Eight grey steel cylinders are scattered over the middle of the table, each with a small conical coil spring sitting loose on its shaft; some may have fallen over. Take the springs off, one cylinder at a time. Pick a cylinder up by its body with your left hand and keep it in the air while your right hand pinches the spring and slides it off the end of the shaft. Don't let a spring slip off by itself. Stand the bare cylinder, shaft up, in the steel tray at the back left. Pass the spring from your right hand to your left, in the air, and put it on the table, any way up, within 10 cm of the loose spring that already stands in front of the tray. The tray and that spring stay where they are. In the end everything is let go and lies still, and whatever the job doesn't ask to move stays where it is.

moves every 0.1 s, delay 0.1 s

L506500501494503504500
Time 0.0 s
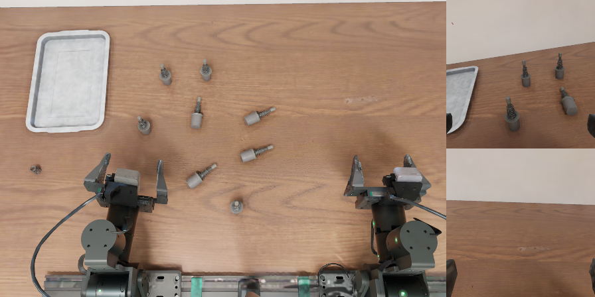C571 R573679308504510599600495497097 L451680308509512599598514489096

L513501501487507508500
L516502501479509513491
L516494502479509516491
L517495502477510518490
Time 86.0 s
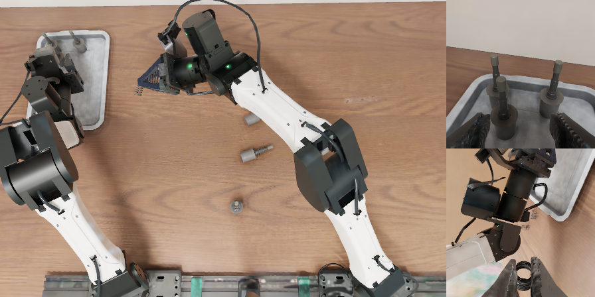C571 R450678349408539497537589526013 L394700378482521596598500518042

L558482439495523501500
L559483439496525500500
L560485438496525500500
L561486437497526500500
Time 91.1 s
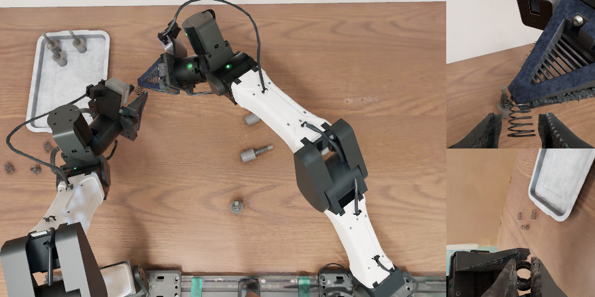C571 R450678349408539497537589526013 L450680346545527585588500453022

L500500500500500500492
L500500501500500500492
R501499500500500500537 L500499501500500500492
R501499500500500500537
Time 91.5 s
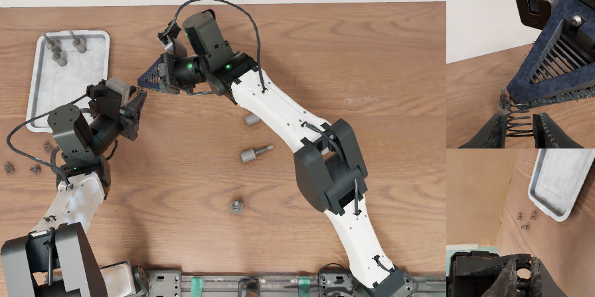C571 R450678349408539498537589526021 L451680346545527585588500453018

R501499499500500500520 L495509482500501500490
L489520464500503500490
R518475503503498503494 L474527450497496499490
R535451507505496506494 L463523448497490499490
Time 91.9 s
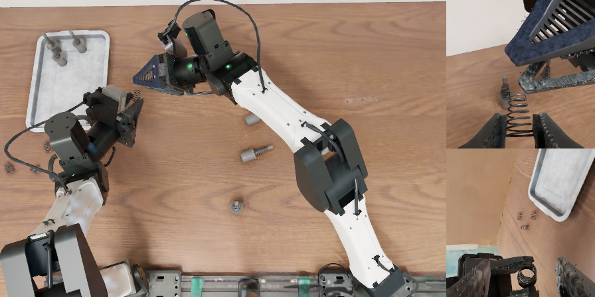C571 R450678349408539497537589526048 L447684341543529585589498455017

R555450505507496504490 L450518453496481501490
R569445503511496504492 L440521456494475503490
R572452490521497500500 L438521457494473503490
R568467480528497496500 L438521457494472503490
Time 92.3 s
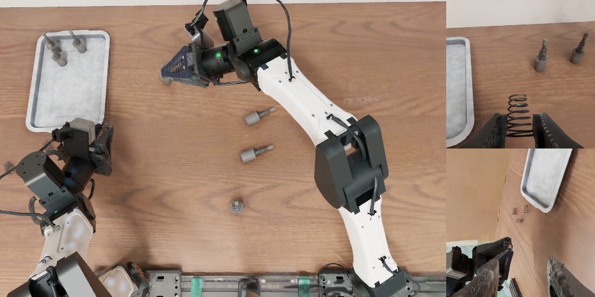C571 R468674353409541498540588525036 L428690327522534592598495479017

R567481470532496493500 L440524456492473501490
R568487468534495491500 L441527456491474500490
R571489469535495491500 L436519458492474502490
R572489470535495491500 L432513461494474503490
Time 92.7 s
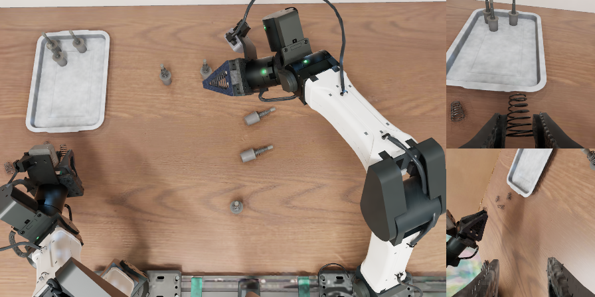C571 R490672344412548506545577546036 L405695314491541591599494512017

R571490469535495490500 L432511463493474504490
R570492468535494490500 L431510464493474505490
R567490465535492492500 L439523472488478501490
R563488462534490495500 L447537479484481497490
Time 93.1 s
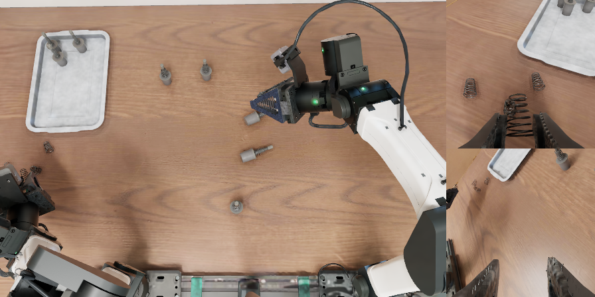C571 R514672334417553519550556566036 L383700303466548581591497541017

R562488463535490494500 L465545498480490494490
R561488464535490494500 L479549511478496492490
R556489468535491493500 L485538517481500496490
R550490471534491493500 L485527516484502500490
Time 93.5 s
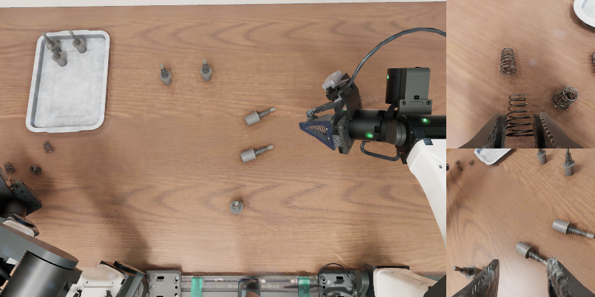C571 R538672323421553531552532579036 L372715304464566566586497550017

R538488476533491495500 L488514506491499500490
R530485479533491497500 L493507501496496499490
R512491491520492496500 L499503498498497499490
R499497501507494495500 L501503498
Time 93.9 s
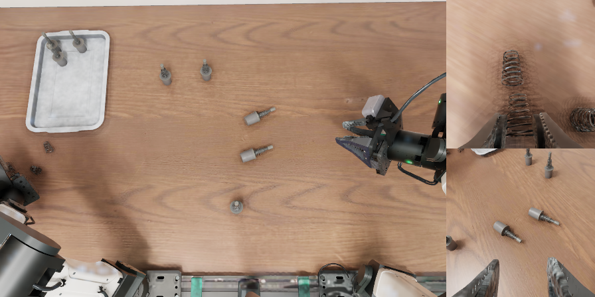C571 R553672317424549541551507586036 L369719307464572559586501551017

R495498503501497497500 L502503499
R497497503 L502502500
R499493501 L502502500
R498491501 L502502500
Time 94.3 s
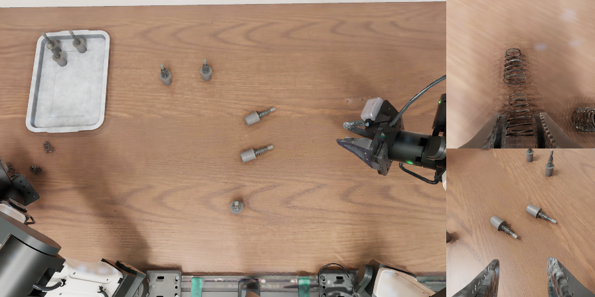C571 R553673318424551540548504587036 L369719306464573558585501552017

R498491501 L502502500
R497491501 L502502500
R497490501 L502502500
R498490501 L502502499
R498490501 L501502499
R498490501
R498490501
R498490501
R498490501
R498492500
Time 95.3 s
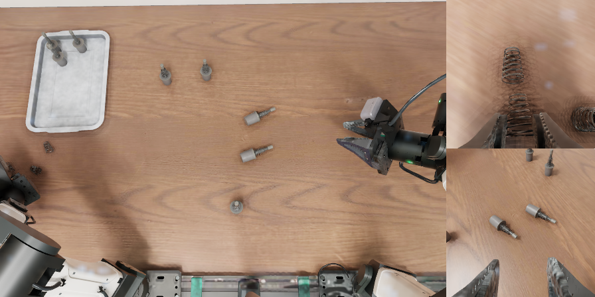C571 R553673318424552540548503588036 L369720306464573558586500552017

R498494499
R498495499
R498495499
R499495499
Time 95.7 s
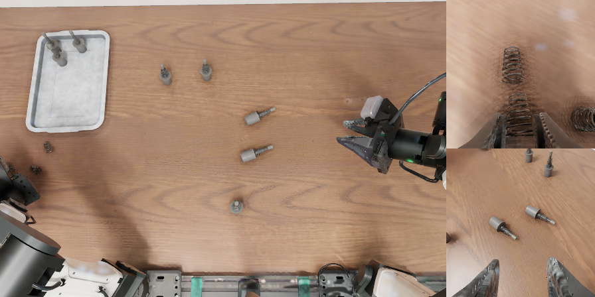C571 R553672318424551540548503587036 L369720306464573558586500552017

R499495499
R499495499
R499495499
R499495499
R499495499
R499495499
R499496499
R499498499
hold
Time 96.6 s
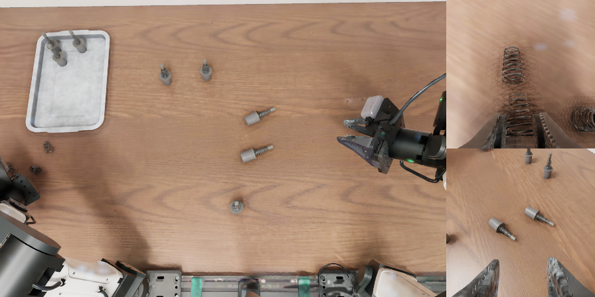C571 R553671318424551541548502587036 L369720306464573558586500552017

hold
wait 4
L499499501501500500515
L498499501501500501515
L498499501501500501511
